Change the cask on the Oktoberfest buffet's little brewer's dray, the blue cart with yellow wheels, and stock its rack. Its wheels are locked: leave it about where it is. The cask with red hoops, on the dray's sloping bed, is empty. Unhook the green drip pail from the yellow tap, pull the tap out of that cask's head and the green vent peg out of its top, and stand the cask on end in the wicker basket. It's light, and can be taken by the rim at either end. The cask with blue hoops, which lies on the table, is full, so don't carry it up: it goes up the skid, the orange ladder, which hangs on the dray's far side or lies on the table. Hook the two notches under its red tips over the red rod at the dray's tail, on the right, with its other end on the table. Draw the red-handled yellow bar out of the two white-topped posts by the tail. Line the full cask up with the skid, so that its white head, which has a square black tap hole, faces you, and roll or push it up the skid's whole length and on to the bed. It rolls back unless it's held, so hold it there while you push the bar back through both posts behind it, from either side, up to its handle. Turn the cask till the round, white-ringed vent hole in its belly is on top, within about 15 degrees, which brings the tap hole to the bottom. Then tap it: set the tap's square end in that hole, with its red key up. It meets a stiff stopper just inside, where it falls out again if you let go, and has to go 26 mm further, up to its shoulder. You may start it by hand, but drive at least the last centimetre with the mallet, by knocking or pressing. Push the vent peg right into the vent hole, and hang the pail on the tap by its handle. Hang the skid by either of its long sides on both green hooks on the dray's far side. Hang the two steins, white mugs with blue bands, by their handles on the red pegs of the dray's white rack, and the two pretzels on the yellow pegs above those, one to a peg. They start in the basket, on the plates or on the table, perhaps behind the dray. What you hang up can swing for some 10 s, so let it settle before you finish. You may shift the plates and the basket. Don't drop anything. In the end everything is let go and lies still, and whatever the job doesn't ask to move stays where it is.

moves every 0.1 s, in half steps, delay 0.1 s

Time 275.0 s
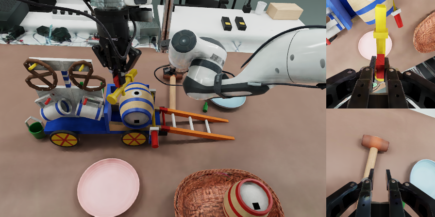C548 R535654440512582556596477513023e609562326 L483602357506596472592484464012e424516271

R471560552500524522500 L520558415505474510490
R474552544500520518500 L515546425503478508490
R476560544501518516500 L511550423503478506490
R476568542501516514500 L509554424503478506490
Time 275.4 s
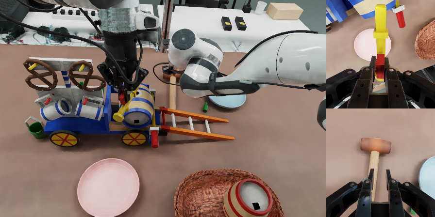C548 R534660446510584554599485505023e609568332 L487611349503597475596490473012e426516265

R478578542499518514500 L509564420503476506490
R479568536501514510500 L506552430504480504490
R479562530501510508500 L502554430504478504490
R480558524504506504500 L502556430504476504490
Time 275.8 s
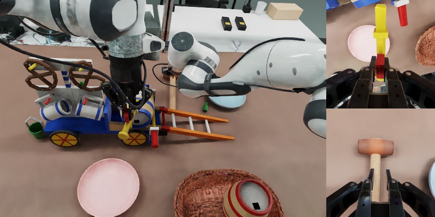C548 R534667450510585552599489500023e609575335 L489619343502597476598493480012e427516261

R480556518504504504500 L502566428504474504490e498510438
R481546512 L498554438504480504490e497508446
R481536508 L498556436504478504490
R481526506 L498558434504476504490
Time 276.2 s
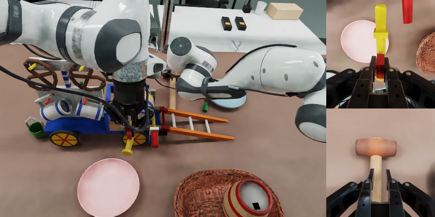C548 R534672452510585552599489499023e609580337 L491629336501598478599496489012e427517258

R481518506 L500566430506474505490
R484518505 L495552439504480502490
R486516505 L494554453506480505490
R488514503 L493550467504482502490
